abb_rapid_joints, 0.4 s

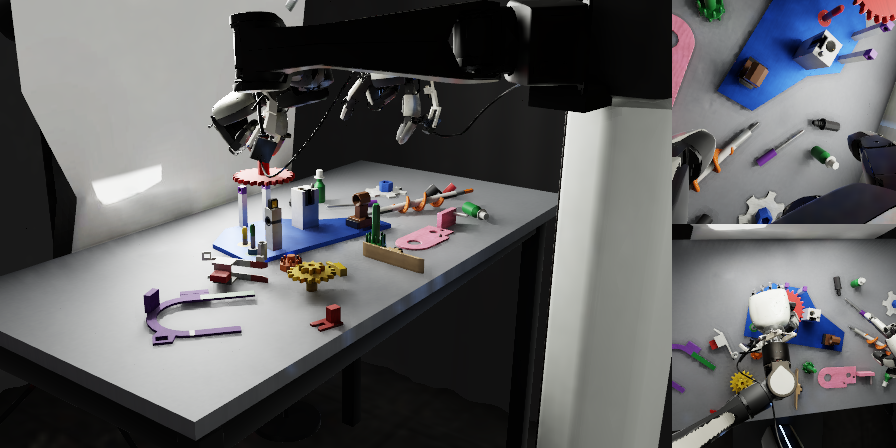R joints -21 -38 45 14 19 -80, 446 -150 200, 22 31 -92, 85 39 34, 98, tips -6 -134 79, -5 -8 88, -23 -74 14, -41 -74 7, -58 -73 -5. L joints 12 -71 56 77 64 -51, 513 87 181, 25 -59 -77, 92 40 -1, 19, tips 14 -93 76, 13 -48 77, 18 -72 14, 35 -73 4, 53 -71 -3. Camera -527 1046 492, 64 -71 -31, -74 -67 0
T_ROB_R: MoveAbsJ [-21.5,-38.1,44.8,14.2,18.7,-80.1], vmax, fine, tool0;
T_ROB_R: g_MoveTo 98.0;
T_ROB_R: Set_thumb [-6.5,-133.9,78.8];
T_ROB_R: Set_index [-4.7,-8.2,87.7];
T_ROB_R: Set_middle [-23.1,-74.3,14.5];
T_ROB_R: Set_ring [-40.8,-74.2,7.4];
T_ROB_R: Set_little [-58.0,-72.7,-4.9];
T_ROB_L: MoveAbsJ [12.1,-71.2,56.3,77.0,63.5,-51.0], vmax, fine, tool0;
T_ROB_L: g_MoveTo 18.6;
T_ROB_L: Set_thumb [13.9,-92.6,76.4];
T_ROB_L: Set_index [13.4,-48.3,76.6];
T_ROB_L: Set_middle [18.3,-72.4,14.1];
T_ROB_L: Set_ring [35.2,-72.8,4.2];
T_ROB_L: Set_little [52.6,-71.4,-3.1];

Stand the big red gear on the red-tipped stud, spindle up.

T_ROB_R: MoveAbsJ [-20.7,-38.2,44.7,15.5,17.9,-81.4], vmax, fine, tool0;
T_ROB_L: MoveAbsJ [16.6,-75.0,58.3,81.1,63.6,-56.2], vmax, fine, tool0;
T_ROB_L: g_MoveTo 0.0;
